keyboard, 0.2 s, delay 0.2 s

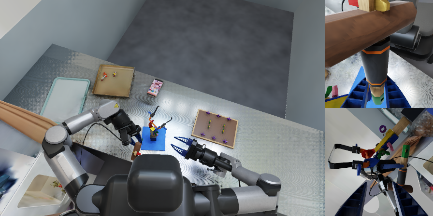R 84 975 257, -90 -5 42, -35 66 -67, 43. L -115 998 251, 47 72 -50, -87 31 -38, 24. Camera 1193, 2 90 43, 100 -2 0

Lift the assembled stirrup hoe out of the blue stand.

R> a15 f22 w11 k13 e8 j3 z11 L> x24
